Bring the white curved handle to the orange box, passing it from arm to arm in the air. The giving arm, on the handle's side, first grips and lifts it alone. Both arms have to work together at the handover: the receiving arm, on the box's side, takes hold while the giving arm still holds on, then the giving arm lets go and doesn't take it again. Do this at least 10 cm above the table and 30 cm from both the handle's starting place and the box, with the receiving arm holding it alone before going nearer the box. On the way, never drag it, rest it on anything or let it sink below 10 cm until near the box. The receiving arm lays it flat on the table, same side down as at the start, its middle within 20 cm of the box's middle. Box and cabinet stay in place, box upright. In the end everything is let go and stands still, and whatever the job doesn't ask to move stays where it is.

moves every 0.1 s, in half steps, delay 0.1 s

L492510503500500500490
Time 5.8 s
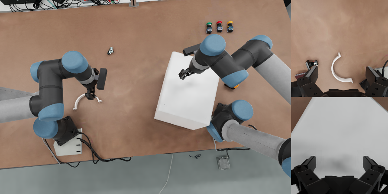C574 R557704336498600505594500534085 L436710320499600500488500401085

L485520507500500500490
L464548517500500502481
L450570524500498504490
L429598532501498506481
L425610536502498504490
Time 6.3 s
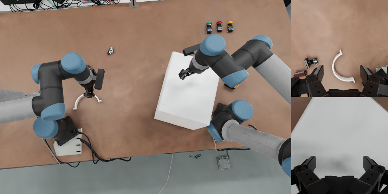C574 R557704336498600505594500534085 L429719323497600500489500401065

L421620535502500504481
L425622534500498504490
L429624532499498506489
L431628530499498506500
L440620525499500506500
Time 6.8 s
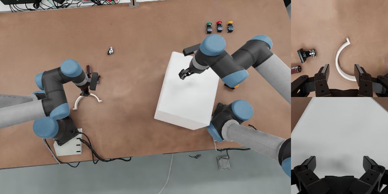C574 R557704336498600505594500534085 L412748331494600501490500400044

L448610520501500506500
L467578513
L475554508
L488524503
L490512501
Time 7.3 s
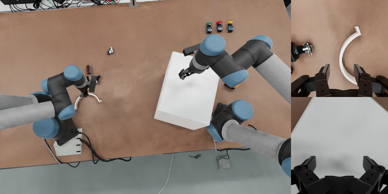C574 R557704336498600505594500534085 L405764335492600501490501400044

L494504499
L494504499
L496504498
L496504498
L496502498
L498502500
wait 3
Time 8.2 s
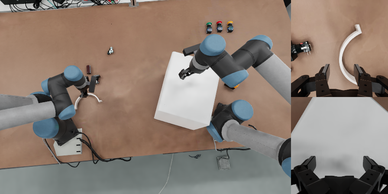C574 R557704336498600505594500534085 L405765335491600501490500400044

hold
L498514500
L496528500
L492556499498498500500
L492574501
L492574501
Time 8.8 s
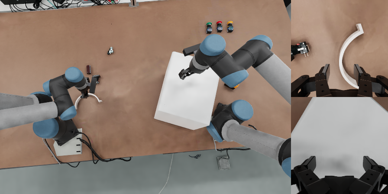C574 R557704336498600505594500534085 L404773335492600501491500400044

L494558501
L496536500
L496528500
L498518500500500500478
L498514500500500500478
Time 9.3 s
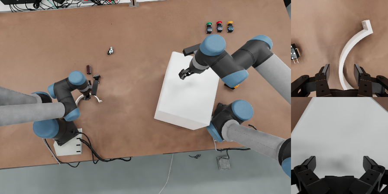C574 R557704336498600505594500534085 L403782335491600500491500400043

L500506500500500500471
L500502500500500500486
L500500500500500500485
L500498500500500500493
L500496500500500500487
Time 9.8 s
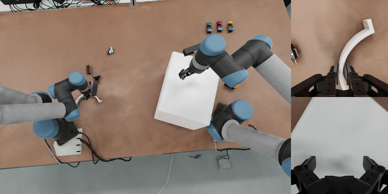C574 R557704336498600505594500534085 L402783335491600500491500400012

L500496500500500500490
L502496500500500500490
L502498502500500500490
hold
hold
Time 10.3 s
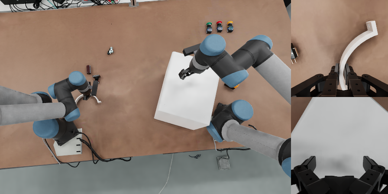C574 R557704336498600505594500534085 L402783335491600500491499400010

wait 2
L502482500
L502466500
L506422499500496500490
L508390499500494500490
R493496493502498500500 L527358494500484498490
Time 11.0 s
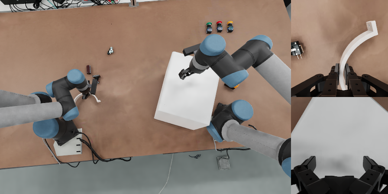C574 R557704336498600505594500534085 L403771335491600500493499400010

R485494487504498502500 L541352492500478498490
R465484469508494505500 L567356486500468500490
R450478457511490507500 L580364485500464500490
R427470437515486509500 L602380481500460500490
R416466428519484512500 L612390478500458500490
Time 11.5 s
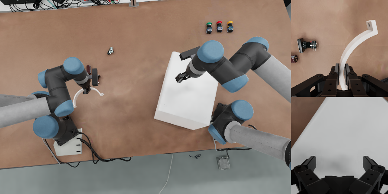C574 R549701329494599511592501540085 L417739332492600498517500401010

R407464420521484514486 L627410475500456500490
R407464420521482514486 L633418473500454500490
R405466419521482512476 L641432472500452500490
R405466419521482512489 L643436470500454502490
R403470417521484512480 L645440471498454502490
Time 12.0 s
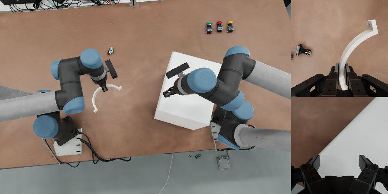C574 R528693311482595525585502552061 L448721326493600496551500414010

R405472417521484514489 L645440471498456500490
R403476415521482512479 L645440471498458500490
R405478417521482514489 L645440471500462500490
R414484426517484512488 L637444472500470502490
R427488435515488509500 L627450475500474502490
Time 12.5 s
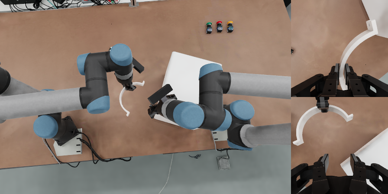C574 R509689294471589536579501562040 L477707321495600493573499432010

R450494455510492505500 L592466482500484502490
R465496469508494505500 L563478487500490500490
R483498486 L527492492
R491496493 L512498495
R498498498 L500504498
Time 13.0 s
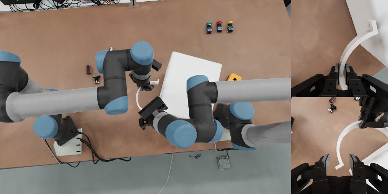C574 R500688286465585540575500566038 L493701318495600493580500440010

L502504498
L502504498
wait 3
R492508505500502500500
R485518511500504500500
R476536522498510498500
R471550528498512498500
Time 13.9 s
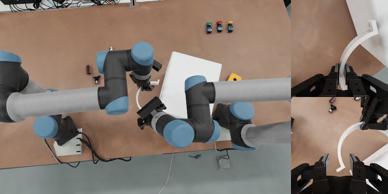C574 R498689287465585540576500565038 L494701318495600493580500440010

R475552528498510498500
R484542523
R492530517
R493524513
R495518510500500498484
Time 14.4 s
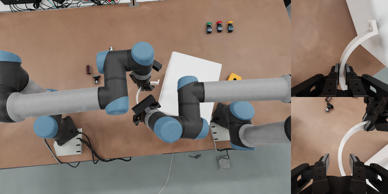C574 R494698292468585541579500561038 L494701318495600493580500440010

R497514508500500498484
R499510506500500500477
R502508504500502500491
R502506504500502500486
R502504502500502498493
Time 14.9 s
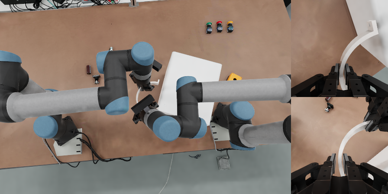C574 R493700293468585541579500561014 L494701318495600493580500440010

R500502502500500500486
R502502502500500500490
R502502502500500500491
R502502500500500498491
hold
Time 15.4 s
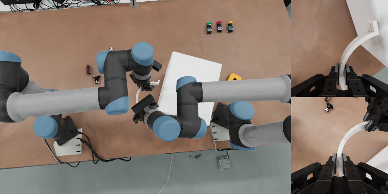C574 R493700293468585541579500561009 L494701318495600493580500440010

hold
hold
hold
L500498500500500500528
L500498500500500500528
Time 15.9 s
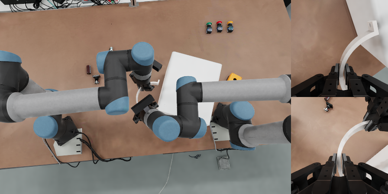C574 R493700293468585541579500561009 L494701318495600493580500440010

L500496500500500500528
L500496500500500500517
L500484502
L500472502
L500448504
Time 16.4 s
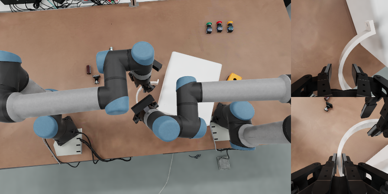C574 R493700293469585542579499561009 L494699318495600493580500440038

L498434504
R517498491 L484424501
R534498481 L470426495
R583494451 L449430487
R619492430 L437430480
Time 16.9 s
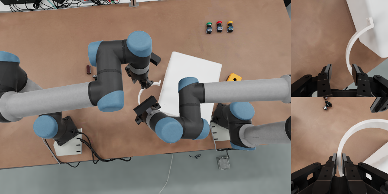C574 R497700291469585542579499561009 L490685317495600493580500440038

R648486411500496502491 L441446481
R653482409 L455460486
R655480403500492502491 L478482494
R657482403500494502491 L490490497
R657488401500490502491
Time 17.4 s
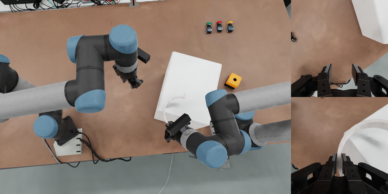C574 R533697269467585540577499564009 L481676314495600493580500440038

R655492401500492502491
R653496401500490500491
R651498401500490500491
R653498407498488502491
R654496413498486502491
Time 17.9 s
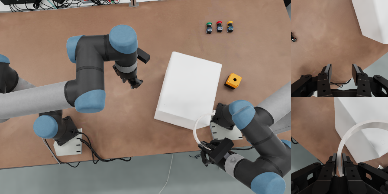C574 R567697247464585538572499570009 L481676314495600493580500440038

R663494430498486502491
R668494440500486502491
R674496463500486502491
R677496475498486502491
R677496499498484500491
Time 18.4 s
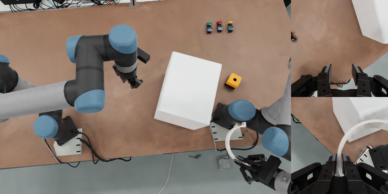C574 R605697235459585534563499577009 L480676314495600493580500440038

R677496514498484500491
R671498539500484500491
R668498553498486500491
R660504574498486500491
R655508588498484500491
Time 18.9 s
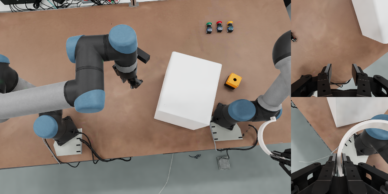C574 R644697243456585529554500584009 L480676314495600493580500440038

R639518607500484500491
R626524617500486500491
R607534634500488500491
R598538643498488500491
R577546655500488500491
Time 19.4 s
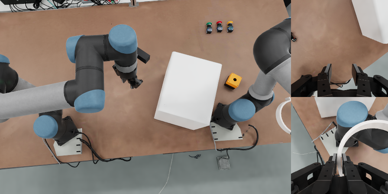C574 R671703271453585523544500590009 L480676314495600493580500440038

R564550660500488500491
R544556666500490500491
R534558668498490500491
R523562669500492500491
R522564667500492500491
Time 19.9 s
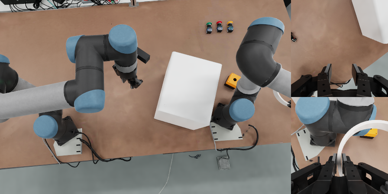C574 R682715307451585519536500593009 L480676314495600493580500440038

R520566664
R520568664500496500491
R520568658
R519566654500496500491
R514550614
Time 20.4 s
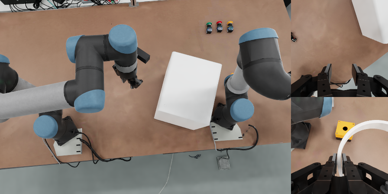C574 R687730344450585518534500594009 L480676314495600493580500440038

R509536579
R505516535
R503506516
hold
hold
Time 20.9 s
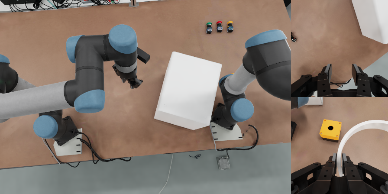C574 R688735353450585517533501594009 L480676314495600493580500440038

hold
R500512502
R500524502
R500562502
R500588500
R500624500
R500636500
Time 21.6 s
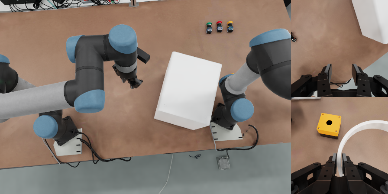C574 R689747354450585517533500594009 L480676314495600493580500440038

R498634500
R498620500
R498592500
R498572500
R496544500
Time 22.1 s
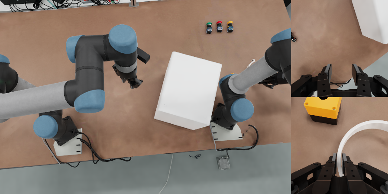C574 R689773354450585517533500594009 L480676314495600493580500440038

R496532500
R498516500
R498508500
hold
hold
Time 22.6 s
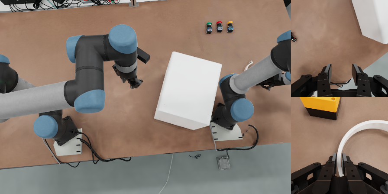C574 R689778354450585517533500594009 L480676314495600493580500440038

hold
R498504500
R498506500
R500506500
R500506500
R500506500
R500506500
R500504500
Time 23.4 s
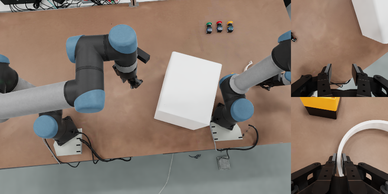C574 R689779354450585517533500594009 L480676314495600493580500440038

R498504500
R498506500
R498506500
R500508500
R500506500
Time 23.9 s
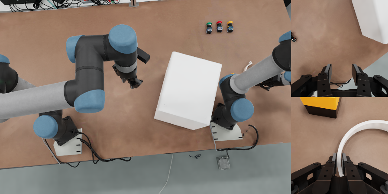C574 R689780354450585517533500594009 L480676314495600493580500440038

R498508500
R498504500
R498506500
R500504500
R500506500
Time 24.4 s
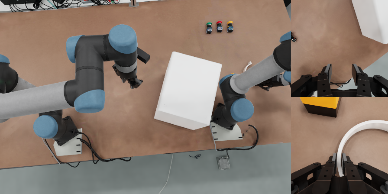C574 R689781354450585517533500594009 L480676314495600493580500440038

R500506500
R500506500
R500500500
R500500500
R500494500
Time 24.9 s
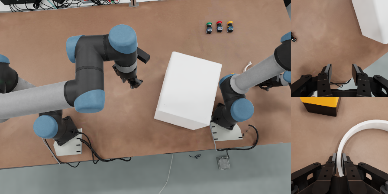C574 R688781353450585517533500594009 L480676314495600493580500440038

hold
hold
R502498500500500500523
R502498500500500500523
R500496500500500500523
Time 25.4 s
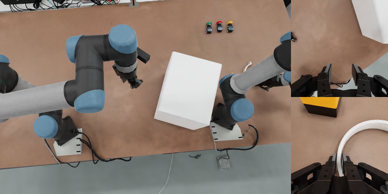C574 R688781353450585517533501594019 L480676314495600493580500440038

R500496500500500498513
R500484500
R500472500
R500434500
R500406500
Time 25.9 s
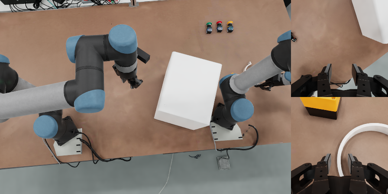C574 R688776353450585517533500594032 L480676314495600493580500440038

R502384500
R502386500
R502414500
R502442500
R500476500
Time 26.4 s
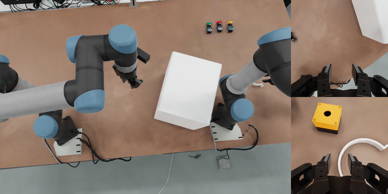C574 R688755353450585517533500594032 L480676314495600493580500440038

R502488500
hold
hold
hold
hold
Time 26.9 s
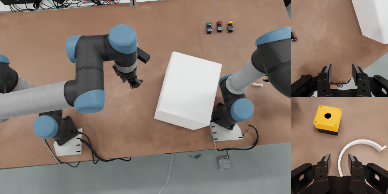C574 R688754353450585517533500594032 L480676314495600493580500440038

hold
hold
hold
hold
hold
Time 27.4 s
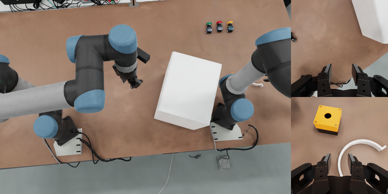C574 R688754353450585517533500594032 L480676314495600493580500440038

hold
hold
hold
hold
hold
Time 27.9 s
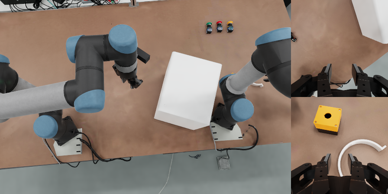C574 R689754353450585517533500594032 L480676314495600493580500440038

done
